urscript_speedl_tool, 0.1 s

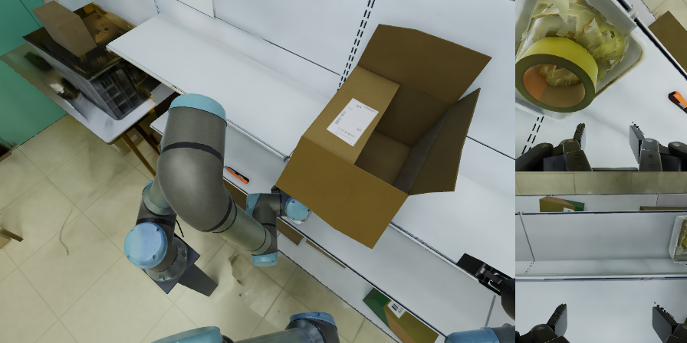R 443 536 67, 29 88 38, -78 -1 62, 87. L 122 980 489, 0 77 64, -99 7 -9, 50. Camera 1172, 0 87 49, 100 0 0

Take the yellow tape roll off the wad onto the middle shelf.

speedl(in_tool([0.000, 0.000, 0.000, 0.00, 0.00, 0.00]), a=5) # right
rq_move(1) # right
speedl(in_tool([0.158, -0.086, 0.013, -0.02, 0.34, 0.43]), a=5) # left
rq_move(110) # left
